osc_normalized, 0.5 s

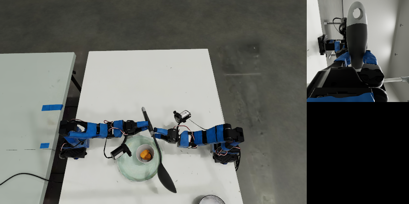R 18 -27 180, 6 99 10, 0 10 -99, 54. L 49 6 187, 15 -98 9, 0 9 100, 28. Camera -198 -32 844, 47 2 -88, 4 -100 -1

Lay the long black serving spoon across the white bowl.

[0.005, 0.027, 0.019, 0.015, -0.001, 0.000, 1.00, 0.001, 0.001, -0.006, 0.020, 0.001, 0.000, 1.00]
